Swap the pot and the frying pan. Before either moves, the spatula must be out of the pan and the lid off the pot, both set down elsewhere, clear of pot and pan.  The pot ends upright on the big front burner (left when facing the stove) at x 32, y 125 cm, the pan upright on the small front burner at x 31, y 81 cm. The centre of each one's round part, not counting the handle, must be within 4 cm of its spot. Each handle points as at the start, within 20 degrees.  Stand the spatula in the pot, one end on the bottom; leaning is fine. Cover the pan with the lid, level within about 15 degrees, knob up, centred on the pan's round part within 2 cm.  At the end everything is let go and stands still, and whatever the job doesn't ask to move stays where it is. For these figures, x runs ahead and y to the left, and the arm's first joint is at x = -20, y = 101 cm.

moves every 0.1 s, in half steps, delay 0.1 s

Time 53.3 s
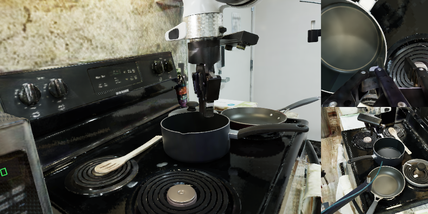C515 R523539381501600499513499401037e622433327

R487610506
R486588507
R484566508
R484542508
R484526508
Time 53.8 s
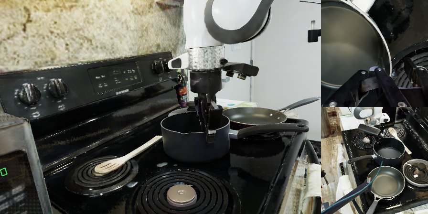C515 R523555380502600499513499401037e616435329

R486518507502502503464
R487516509502502503464
R488514508502502503467
R488514508502502503478
R489514505501502502488
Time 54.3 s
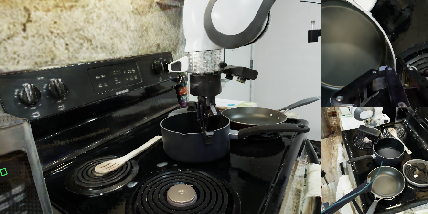C515 R523556381501600499512499401009e615435330

R489514502501502502495
R491514504501502502495
R492514503500502500495
R494498502503502501495
R497482502
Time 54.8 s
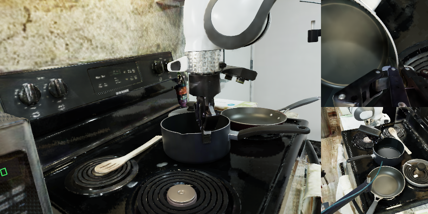C515 R522556381500600500512500401005e615435330

R497458502507500500496
R498432501509500499496
R498422501510500501496
R499414503510498501496
R501422504509498499496
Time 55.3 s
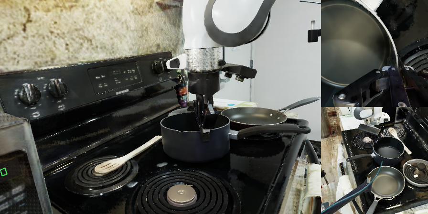C515 R521554381499600502511502401005e616435329

R503434505507498500496
R503444508507498500496
R501450509507496500496
R501452509507496500496
R501452509507496500496
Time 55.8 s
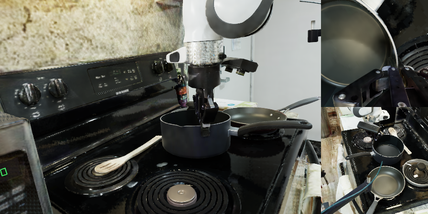C515 R521551380499600502511502401005e618434328

R500456507507498500496
R501466504
R501482502
hold
R501508502
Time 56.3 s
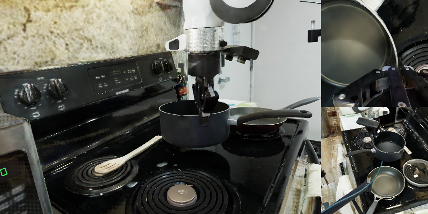C515 R521544381499600506512506401005e621433326

R499510503
R499510503
R499510503
R498510501
R498508501
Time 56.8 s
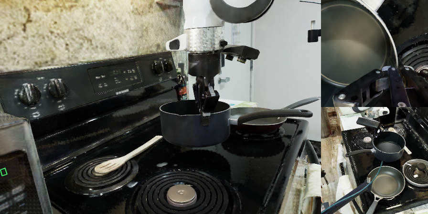C515 R522544381500600506512506401004e621433326

R497504502
R497502502
R497498502
R495498503
R495498503
R497498502
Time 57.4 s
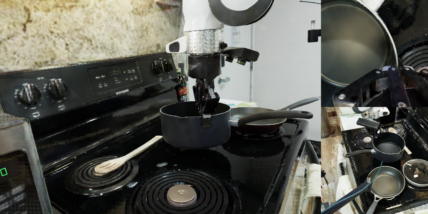C515 R522545381500600505512505401004e620433327

hold
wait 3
R496500483500498500496
R494498466500496500496
R488498431500492500496
R486496402500488500496
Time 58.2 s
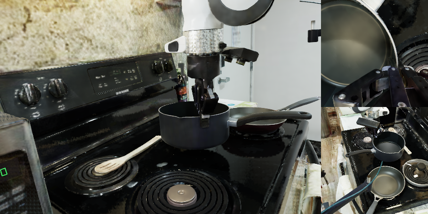C515 R521545380499600506513506401004e620433326

R487494375500486500496
R492490357500486500496
R496488352500486500496
R500486354500486500496
R502486357500486500496
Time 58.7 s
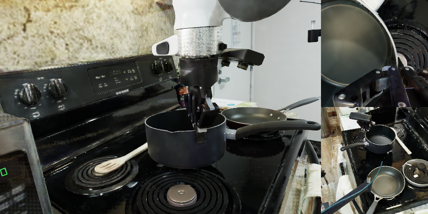C515 R514545357499600505523505403004e621432322

R503486359500486500496
R504488368500488500496
R506490379502488499496
R510512410502492499496
R514532441
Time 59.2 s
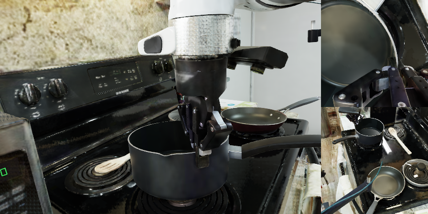C515 R511544331498600505533505406004e622432318

R516546473
R514554493
R510550501
R508544502
R507530500
